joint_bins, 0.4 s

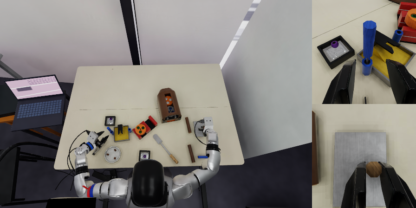R joints -49 -67 34 37 59 49 19, 351 -338 39, 57 2 -82, 5 -100 1, 16. L joints 1 67 12 14 -47 9 -57, 287 287 102, 71 -56 -43, -61 -79 1, 37. Camera 29 -30 1069, 43 1 -90, 0 -100 0

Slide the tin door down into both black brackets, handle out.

190 101 92 13 159 110 46 0 128 128 128 128 128 128 128 116
